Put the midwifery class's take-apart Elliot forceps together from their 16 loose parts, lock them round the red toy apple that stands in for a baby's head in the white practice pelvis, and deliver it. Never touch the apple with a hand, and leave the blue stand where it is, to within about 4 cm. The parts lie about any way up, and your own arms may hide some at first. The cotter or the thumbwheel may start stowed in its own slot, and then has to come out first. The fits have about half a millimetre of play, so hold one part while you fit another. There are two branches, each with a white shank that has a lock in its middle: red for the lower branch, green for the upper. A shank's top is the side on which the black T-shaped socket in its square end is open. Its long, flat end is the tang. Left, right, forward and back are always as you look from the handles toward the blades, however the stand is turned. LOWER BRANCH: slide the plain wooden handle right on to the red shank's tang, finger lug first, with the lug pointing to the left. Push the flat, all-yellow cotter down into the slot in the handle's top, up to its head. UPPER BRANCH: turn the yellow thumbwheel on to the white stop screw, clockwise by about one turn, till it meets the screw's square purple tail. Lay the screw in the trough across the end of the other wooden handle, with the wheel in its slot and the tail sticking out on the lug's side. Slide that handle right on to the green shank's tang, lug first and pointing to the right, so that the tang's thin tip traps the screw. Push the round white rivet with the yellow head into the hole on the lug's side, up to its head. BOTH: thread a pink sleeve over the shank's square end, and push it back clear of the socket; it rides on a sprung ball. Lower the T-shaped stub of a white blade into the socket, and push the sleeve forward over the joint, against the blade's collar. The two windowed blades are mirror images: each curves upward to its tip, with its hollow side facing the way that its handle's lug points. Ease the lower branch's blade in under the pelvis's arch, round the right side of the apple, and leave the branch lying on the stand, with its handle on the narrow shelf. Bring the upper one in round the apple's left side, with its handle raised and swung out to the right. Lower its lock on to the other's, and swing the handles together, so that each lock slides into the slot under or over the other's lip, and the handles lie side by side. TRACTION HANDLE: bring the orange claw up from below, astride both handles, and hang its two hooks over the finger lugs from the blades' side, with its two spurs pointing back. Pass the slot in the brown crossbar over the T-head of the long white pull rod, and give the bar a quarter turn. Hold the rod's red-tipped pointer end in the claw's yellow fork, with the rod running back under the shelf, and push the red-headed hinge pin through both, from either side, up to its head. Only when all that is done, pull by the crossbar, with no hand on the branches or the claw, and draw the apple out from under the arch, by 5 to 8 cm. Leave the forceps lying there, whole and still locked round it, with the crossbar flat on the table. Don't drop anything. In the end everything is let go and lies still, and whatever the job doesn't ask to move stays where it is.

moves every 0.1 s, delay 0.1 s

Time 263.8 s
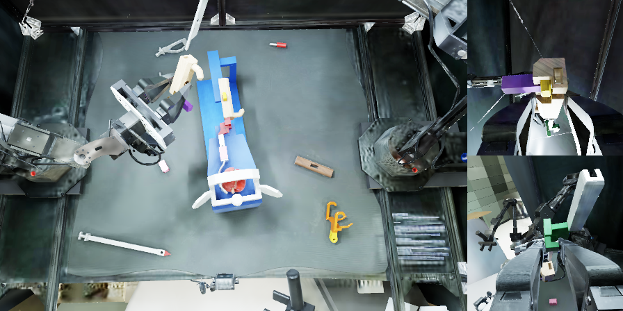C576 R488598340419489443442518579015 L475633321570514570429510570025

R500497501 L501498499
R500497501 L501498500
R501496501 L501498500
R501496500 L501498500
R500497501 L501498500
R500497501 L501498499
R500497501 L501498500
R500497501 L501498500
R501499502500498502490 L500500500
R501502504501497503490 L500501500
R501503506503496504490
R501503507504496504490
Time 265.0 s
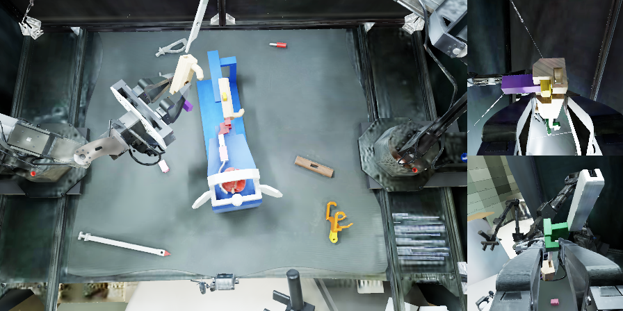C576 R488600340421488440439518577014 L475633321571513569429511570025

R502502507504496505490
R502502508504496505490
R502499507503498504490
R502496505502499502490
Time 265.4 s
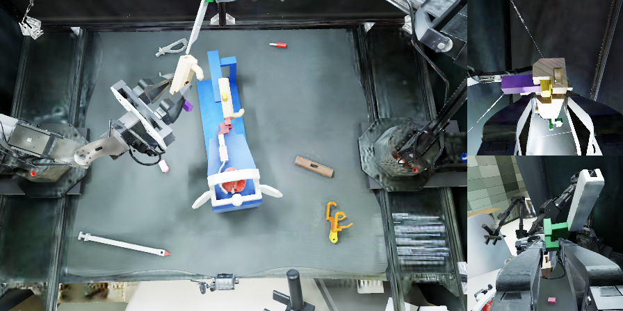C576 R487602342424487436435514574014 L475633321571513569429510570025

R502494499
R502493494
R502493495
R503493495
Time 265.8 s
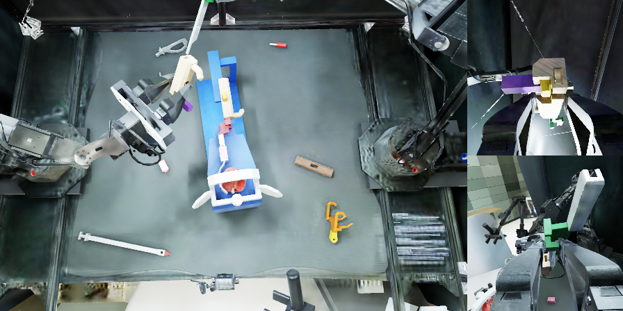C576 R487603342425486436434514574014 L475633321571513569429510570025

R503492495
R503492495
R502492496
R502492496
R502492496
R502492496
R502492496
R502493496
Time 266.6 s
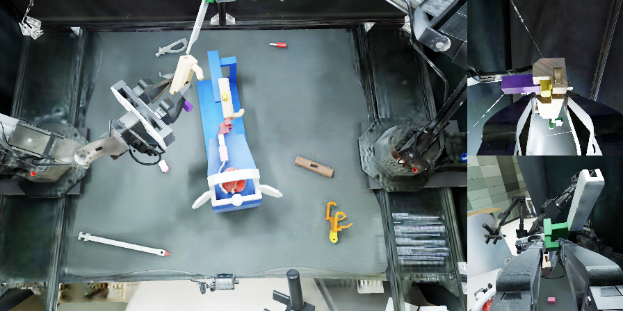C576 R488602342424486436434514574014 L475633321571513570429510570025

R502496498
R501498498
hold
hold
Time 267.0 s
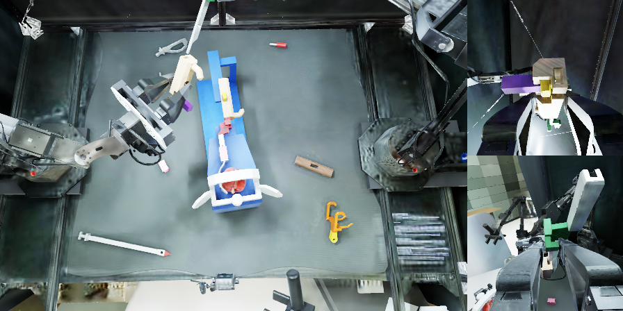C576 R488601341425486436434512574014 L475633321571513570429510570025

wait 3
R499500498501499500490
R498499496503498501490
R498499496502498501490
R499498497
R499502501500500499490
R499504502499501499490
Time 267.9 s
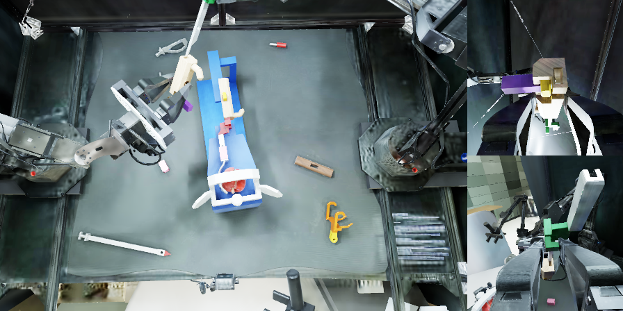C576 R488601339425487435433511574014 L475633321571513570429510570025

R497506502
R497507500
R497506498
R497507497
R497507497
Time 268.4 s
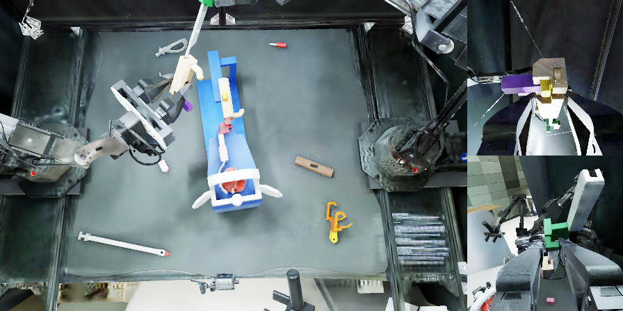C576 R487602339425487435434511574014 L475633321571513570429510570025

R497507497
R497505498
R498503499
R499502500
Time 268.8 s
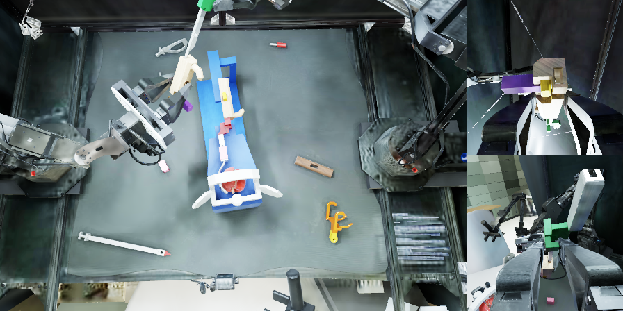C576 R487604338425487435434511574014 L475633321571513570429510570025

R499502500
R499503500
R499503500
R499502500
R499502500
R499503500
hold
R499502500
R499502500
R499502500
hold
R499502500
R496504497
R494505494
R493508493
R493511494
R494512494
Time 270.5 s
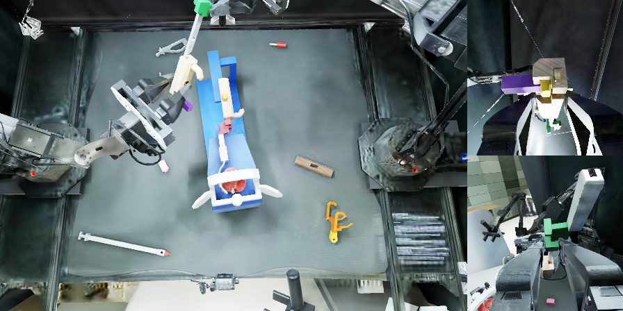C576 R485605336425487435434511574014 L475633321571513570429510570025

R493512494
R493513494
R492516492
R493515492
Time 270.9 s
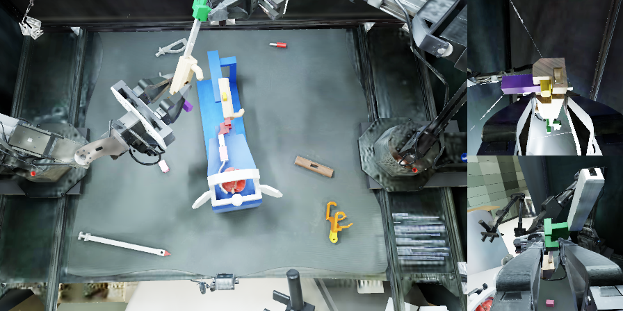C576 R484607336424486436435510575014 L474633321570514570429510570025

R493513492 L500498499
R493512492500498498490 L500498499
R493512492500498498490 L501498499
R493512492500498498490 L501498500
R493513492500497498490 L500497500
R493512492500497498490 L500498499
R494512492500497498490 L501498499
R494512492501498498490 L501498500
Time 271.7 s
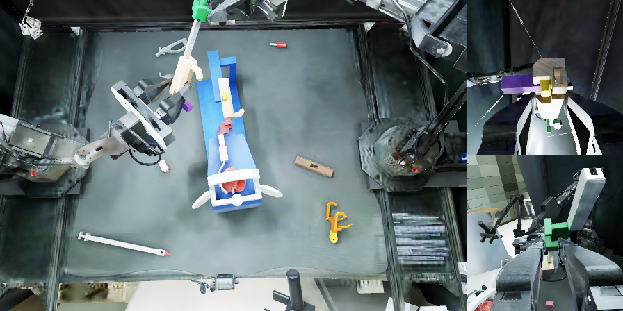C576 R484607336424485436435511575014 L474633321570514570429510570025

R494511492501498498490 L500497501
R494511493501498498490 L501498499
R494511493500498498490 L501498499
R494511493500498498490 L500497500
R494511493500498498490
R494511493501498498490
R494511493501498498490 L501498500
R494511493501498498490 L501498500
R494511493500498498490 L501498499
R494511493500498498490 L501498499
R495510494
R495509494 L501498500
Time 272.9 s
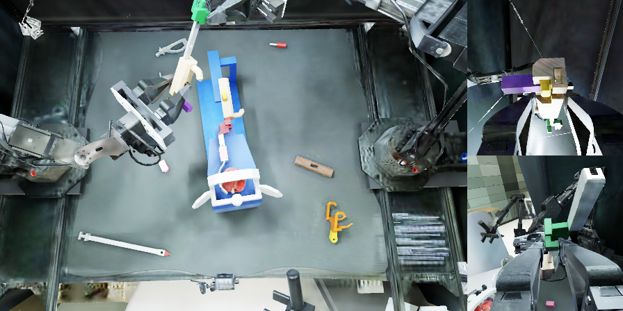C576 R484608335425485436434511575014 L474633321571514569429510570025

R495508495 L501498500
R496508496
R496509496
R496508496
R496508496
R496508496
R496509496
R496508497
R497507497
R497506497
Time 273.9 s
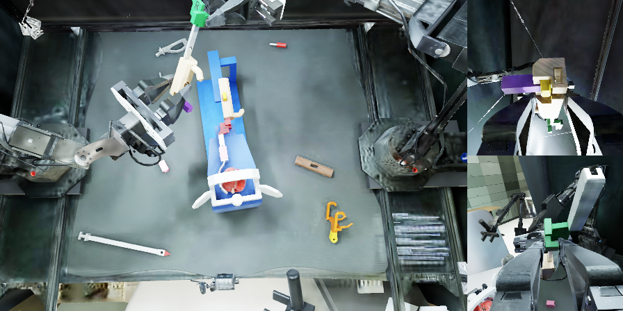C576 R483609335425486435434511574014 L475633320571513569429510570025

R497505497
R498505498
R499503500
R500502501
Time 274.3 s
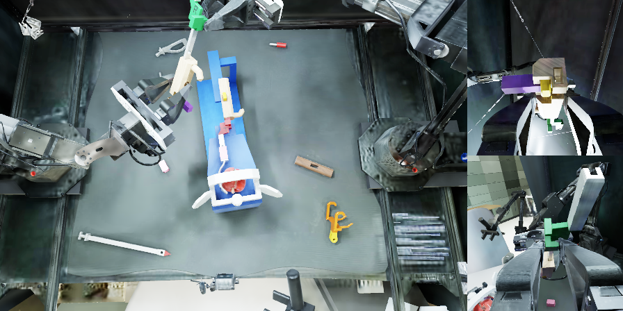C576 R483610334425487435434510574014 L475633320571513569430510570025

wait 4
R500502501
hold
R499505498
R497509496498501500490
R495512493498501500490
R494514490498501501490
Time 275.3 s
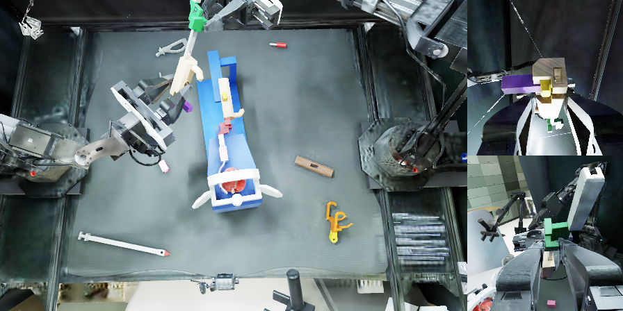C576 R482611334424484436435512575014 L474634321570514570429510570025

R492516487500499501490 L500498499
R490519484501497500490 L500497499
R488522482502495499490 L500497499
R487524480502495499490 L501497499
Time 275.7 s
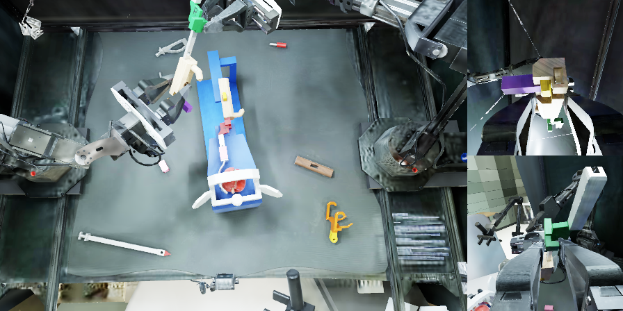C576 R482613333425482437435511575015 L474634321570514570429510569025

R490521484502497499490 L501497498
R494514491
R495511495500502500490
R495512494
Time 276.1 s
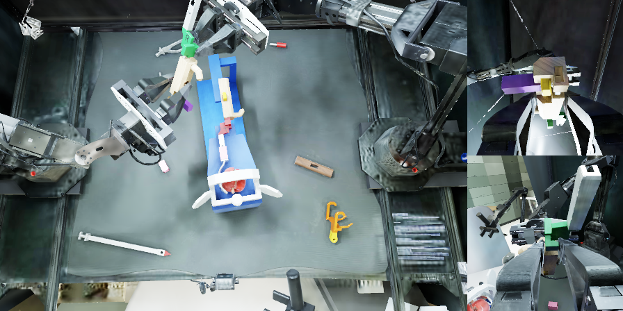C576 R478620327427484434432510573014 L475633321571513570429509570025

R497508496
R498505498
R498505497
R498505497
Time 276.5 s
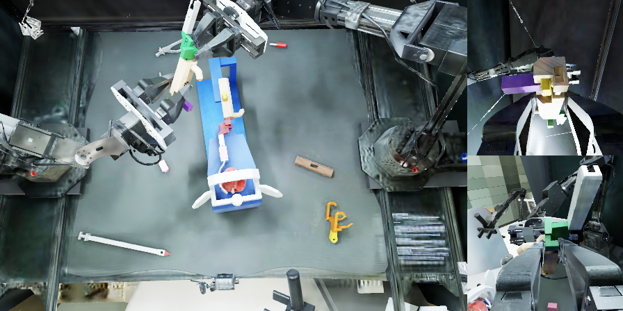C576 R477621327426483435433511574014 L475633321571513570429510570025

R498504497
R498505497
R498505497
R498505497
R498505497
R498505498
R498505498
R498503498
R498504498
R499503497
R498503498
R498504498
R499502498
R500499498
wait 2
R500500498500500499516
R500500498500500498516
R500499498500500499513
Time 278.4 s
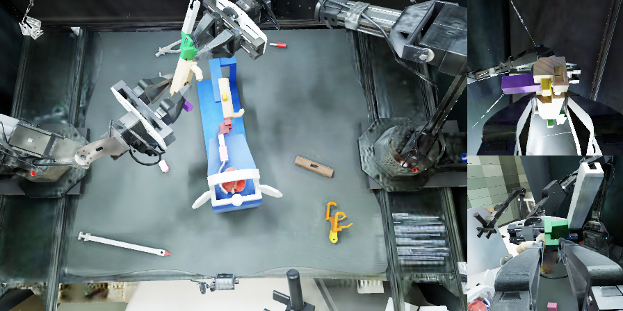C576 R477622327425483436434511574027 L475633320571513569430510570025

R501498498 L499500502
R502498497 L499500502
R502498497 L499501502
R502498497
R502498497
R502498497 L499500502
R502498497
R502498497 L499500502
R510499503
R517502510 L499500502
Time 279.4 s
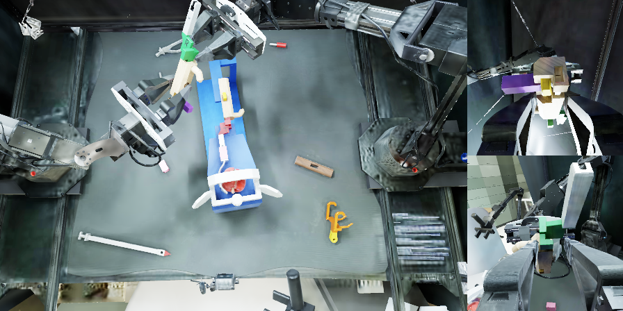C576 R477622327425483436434511575028 L475633320571513569430510570025

R521500512503497498500
R521497513506496496500
R515492505514494492500 L501503498
R509488496522491489500 L502504497
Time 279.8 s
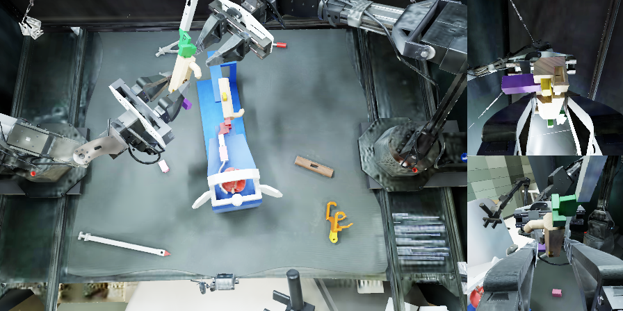C576 R482626328429494430430512570028 L474632321570512570429510570025

R506484495518494493500 L502504499500496504490
R504484499510498499500 L502505500499490506490
R504486503504500501500 L502510500497483511490
R504486505 L501514497495480516490
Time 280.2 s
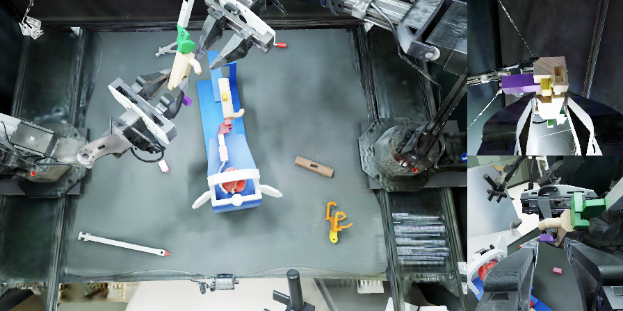C576 R483626325434510426426507567028 L473632324560517578420506560025

R504491500513499496500 L498521493492478522490
R503497493525497490500 L495526491490477527490
R502501493534498487500 L494529485487481530490
R502502492538499488500 L492531483484483532490
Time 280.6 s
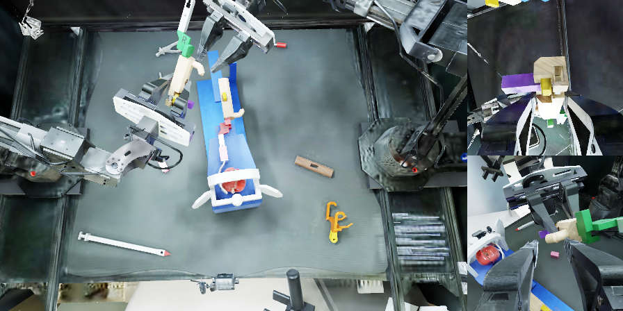C576 R483630324438530428425502566028 L472638323533536587409489539025

R502503498539501491500 L493530482481488532490
R502504509540503494500 L493528481479490532490
R501503515540505497500 L496524483478494529490
R501502516540505500500 L497521482478497526490
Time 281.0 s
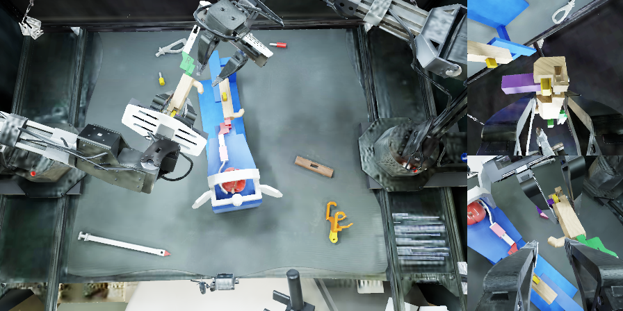C576 R483636321445567450422481560028 L469646317502562579413462532025

R502502513537503503500 L499516484480500520490
R504506510533502504500 L500513486483501516490
R500509509522502504500 L501509491489501509490
R495510506513501503500 L501506494495501504490
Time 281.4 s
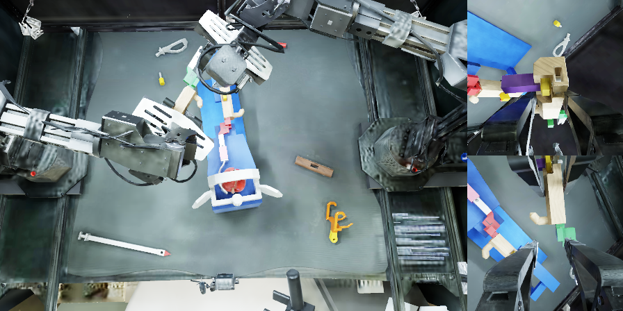C576 R483640323443580482424455547028 L468650313485576563423451541025

R497505507506502502500 L502504495
R499499508502503502500 L502503496
R501497507 L502506496
R501496507 L503508495499501503490
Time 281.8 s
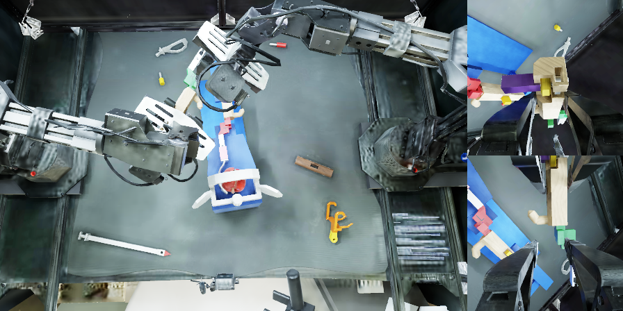C576 R482644323441580489424450542028 L468651313484577562423451541025

R501495507 L503508495499501503490
R501495507 L502506495
R501495507 L502504495
R501494506 L502504495
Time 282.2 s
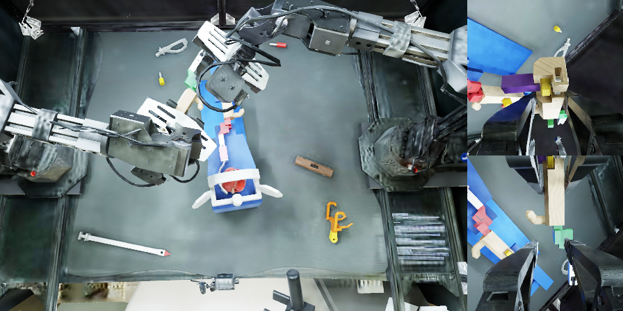C576 R482644323441580489424450543028 L469652313482576562424449541025

R501495506 L502504495
R501495506 L502504495
R501495505 L502504495
R501495505 L502504496
R501495504 L502503496
R501495503 L502503496
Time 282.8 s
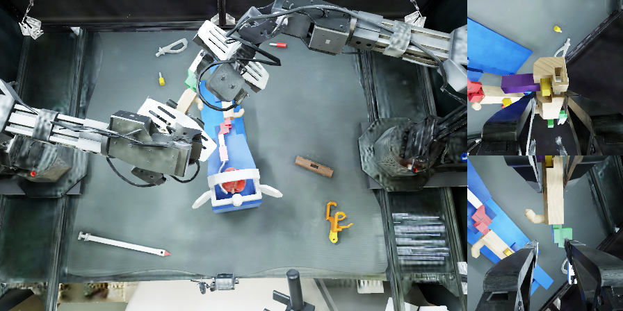C576 R482643324441580489425450543028 L469652312482577562424449541025

R500496503 L501503496
R500497502 L501502496
R500498500 L501503496
L501503496
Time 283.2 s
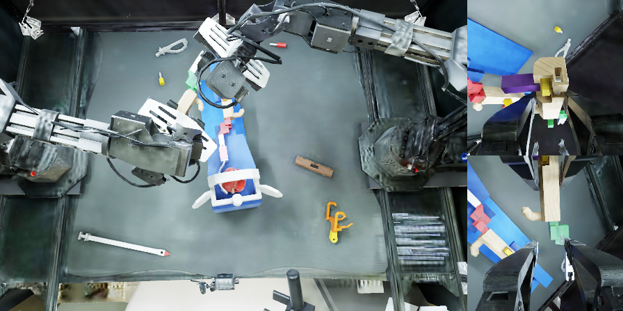C576 R482642324440580490426450544028 L469652312482577562424449541025

L501502497
L501503497
L501502497
L501502496
L501502496
L501502497
L501502497
R496503501499499498500 L500502498
R493507503499498497500 L500501500
R490512504499498497500
R490515503499498497500
R490516501 L501502499
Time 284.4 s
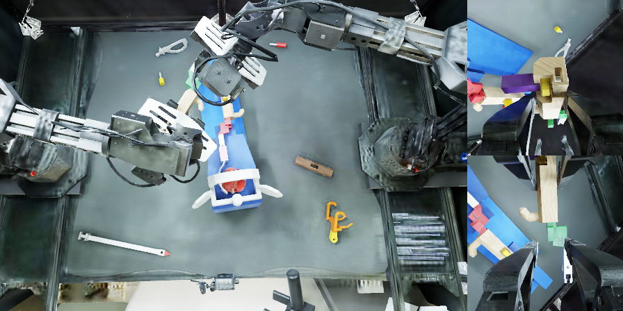C576 R480644325442581488424452544028 L469652313482577562425449542025

R490517499 L501502499
R491512499
R494508499
R496504498
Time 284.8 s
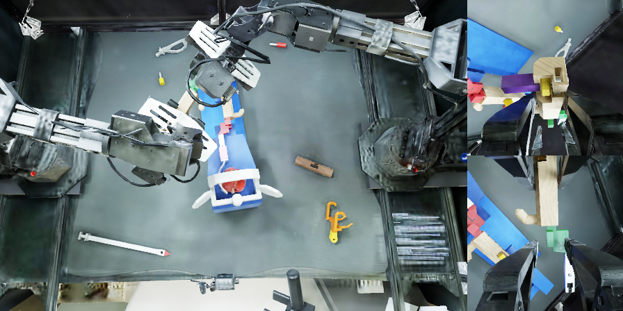C576 R478648326443582488423454545028 L469652313482577561425449542025

R497504498
R497504498
R497504498
R497504498
R497504498
R498502498
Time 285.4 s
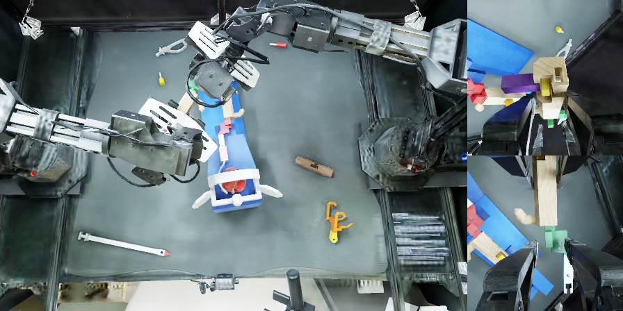C576 R478648326444582488423454544028 L469652312482577561425449542025

R498501498
R498500498
R498500498
R499501498
R499502498
R499501498
R499501498
R499502497
R499502497
R499501498
hold
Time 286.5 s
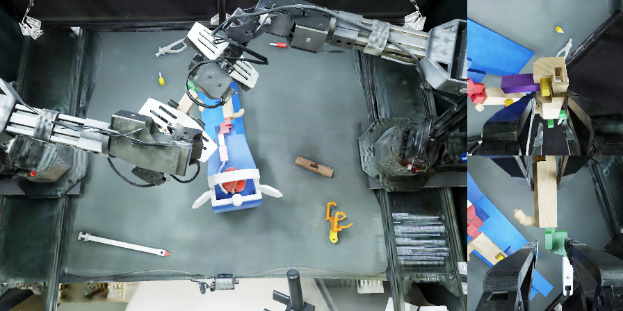C576 R477648326444582488423453544028 L469653312482577561425449542025

hold
R501497501500500502500
R503494504501501504500
R504495504501502503500
R505496504
R503502500500500500500
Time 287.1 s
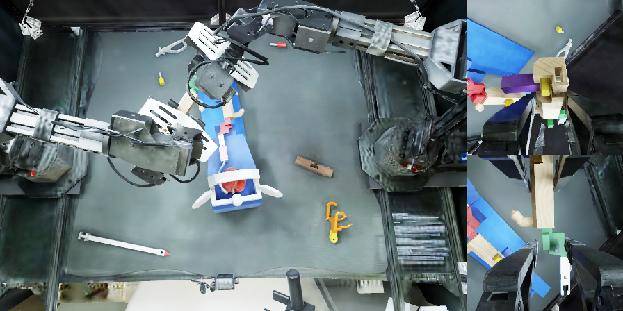C576 R477647326441580488425451543028 L469653312482577561425449542025

R502507496499499498500
R501506496
R502505498
R502504498
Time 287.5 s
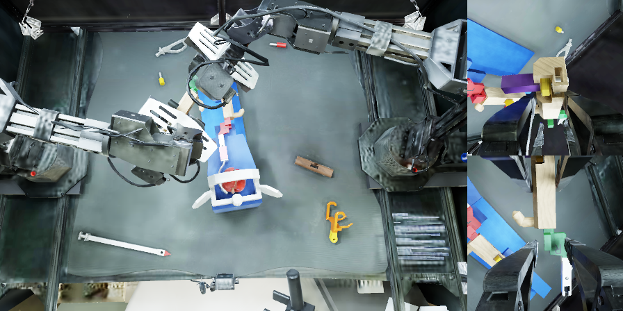C576 R477648325441580488424451543028 L469653312482577561425449542025

R501503498
R501504499
R502504498
R501503499
R501503499
R501503498
R501503499
R502502500
R501503500
R501503499
R502502500
R502502500
R501503500
R501502499
R502502500
R502502500
R501502500500500500471
R501502500500500500471
R502502500500501500484
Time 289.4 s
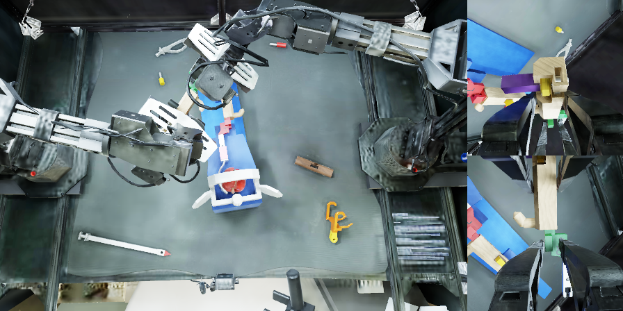C576 R477648325442580487424452543008 L469652313481577561425449542025

R501502500500501500493
R501501500500501500493
R501501499500501500493
hold
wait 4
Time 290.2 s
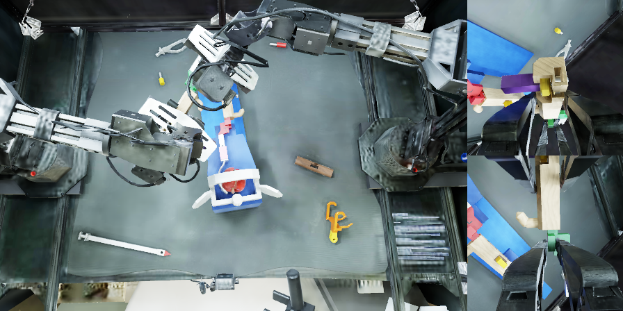C576 R477649325442580488424451543008 L469653313481577561425449542025

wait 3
L500500499
L500501499
hold
hold
L499501500500500499514
L499501500500500499514
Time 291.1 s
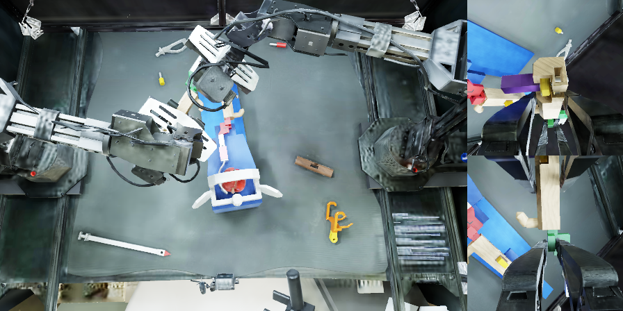C576 R477649325442580488424452543008 L469653313482577561425449543026

L499500499500500500512
L497500499
L497499498
L497499498
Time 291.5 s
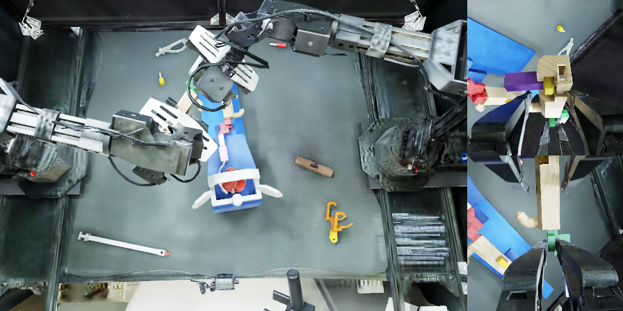C576 R477649325442580488424452544008 L469653313483577561425449543038

L497499499
L497499499
L497500499
L498499498
hold
L500493493
L502486488
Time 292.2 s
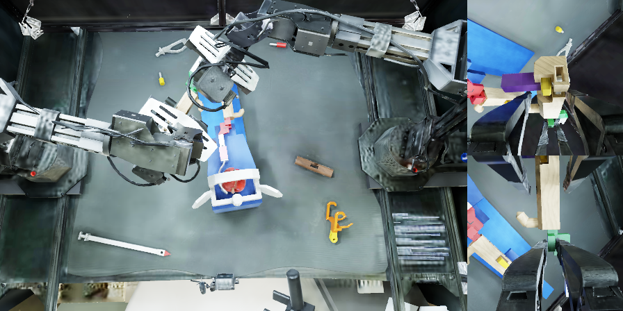C576 R477649325442580488424452543008 L469653313482577561425449542038

L505478481
L506475478
L495475474496499500500
L485475471493497499500
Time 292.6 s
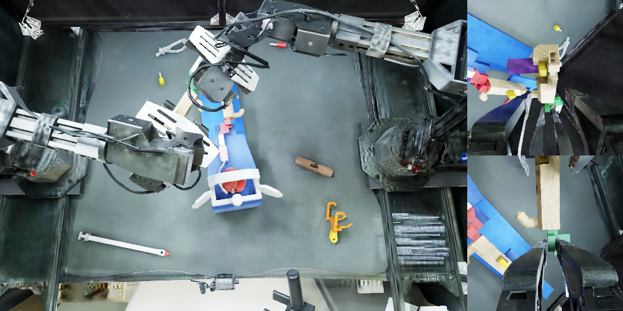C576 R477649325442580488424452543008 L469645306482578560424449542038

L468492469488494499500
L454505469484491498500
L447519472484490500500
L447528473485489501500
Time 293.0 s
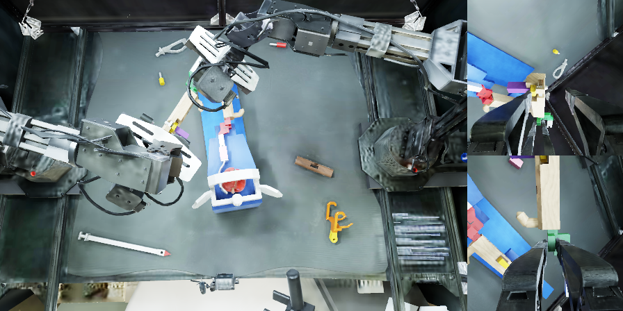C576 R477649325442580488424452543008 L459645297478585549420456541038

L454532478488490502500
L461532482490492502500
L471529490493495502500
L479525495495497501500
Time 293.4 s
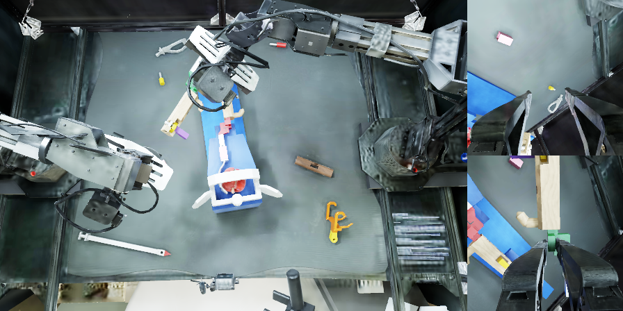C576 R477649325442580488424452543008 L443656290472590534416460536038

L488515497497498501500
L493507498
L496502498
L497501499
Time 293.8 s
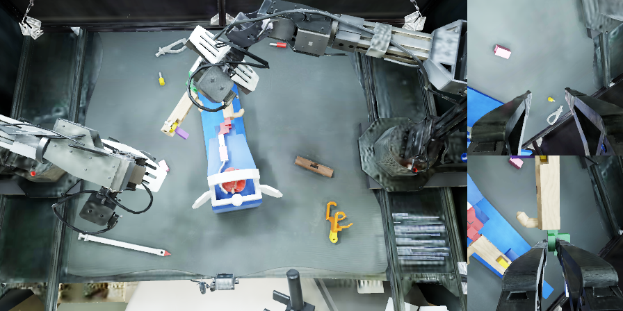C576 R477649325442580488424452543008 L441660290471590532415460536038

L497501499
L498501499
L497500499
L497500499
L498501499
L498501499
L497501499
L497500499
L497500499
L498501499
L498501499
R506494492498497499493 L498501499499500500507
R512489484496495499493 L498501499499500501507
R520482473493492499493 L498500499
R525474467492491500493 L498500499
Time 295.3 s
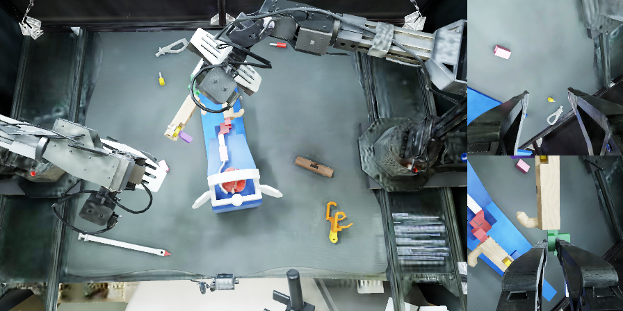C576 R480646321443580482421454541008 L441660290471590532415461536044

R529475463492490500493 L498500498
R530477461491489499493 L498500498
R527480465492490499493 L498500498
R525485470493491499493 L498500498
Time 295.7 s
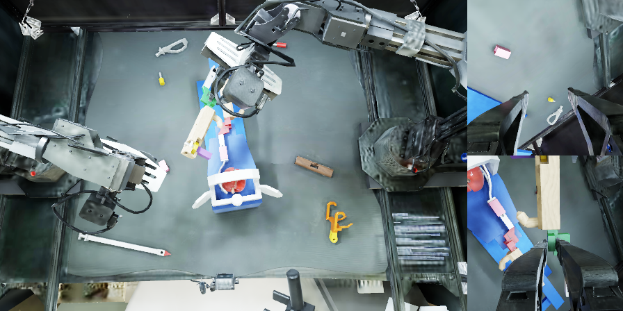C576 R488638310446578469417457536008 L441660290471590532415461536044

R516492481496494499493 L496507502493496501500
R509499489497497499493 L494513505487492500500
R505503495 L495519509481485498500
R504504497 L496523509477481496500
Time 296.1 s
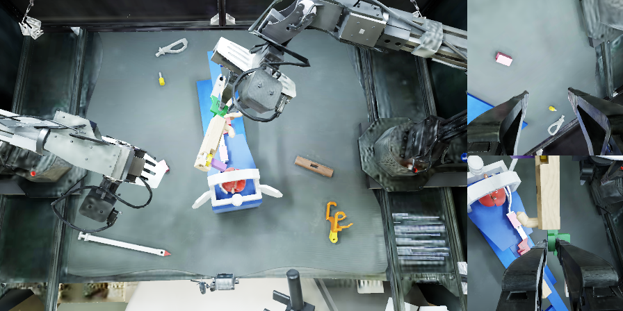C576 R492635305448577462415458533008 L439663290470593521413464535044

R504503498 L501524505475477491500
R504503498 L505523502475474488500
R504503498 L513519501477471486500
R504503498 L518517501479469485500
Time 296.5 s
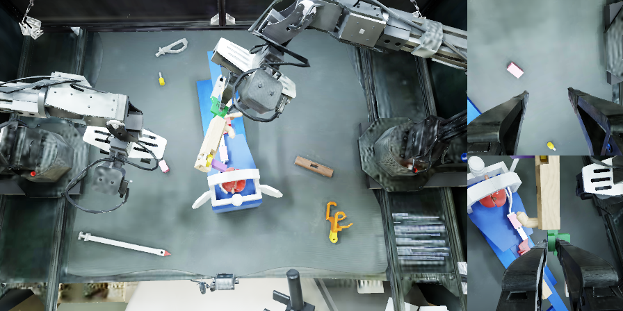C576 R493635304448576462415458533008 L440671292481597486403483516044

R503502499 L522514503481467484500
R502501499 L526511505483465484500
L528507511486464485500
L529506514487463486500
